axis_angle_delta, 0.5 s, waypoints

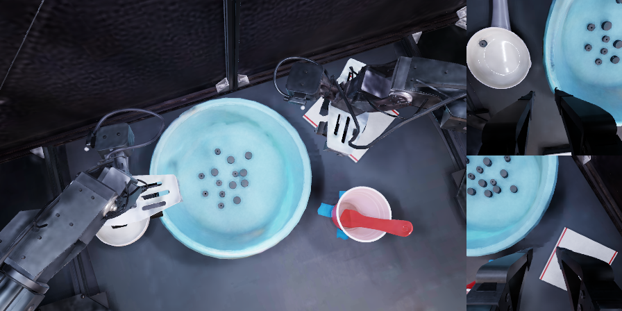R 260 -114 146, 14 19 -97, 81 -59 0, 29. L 210 232 149, 1 0 -100, -7 -100 0, 22. Camera 132 98 751, 19 -6 -98, -31 -95 0

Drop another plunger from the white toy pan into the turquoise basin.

right position: 0.0 0.0 0.0; rotation: -0.79 0.11 -0.60 0.1; gripper: 3.0
left position: 1.3 4.1 0.3; rotation: 0.03 0.03 1.00 0.5; gripper: 2.2
